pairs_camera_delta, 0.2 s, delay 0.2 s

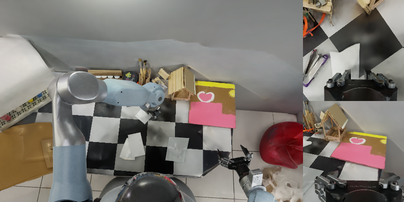R 344 203 1110, -15 -53 83, 98 -16 7, 104. L -4 74 1267, -2 34 94, 76 62 -21, 31. Camera 1233, 2 -34 -94

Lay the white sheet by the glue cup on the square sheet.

L: position x=+1 y=+0 z=+2 rotation rx=+0.0 ry=+0.0 rz=+0.0 grip=-31
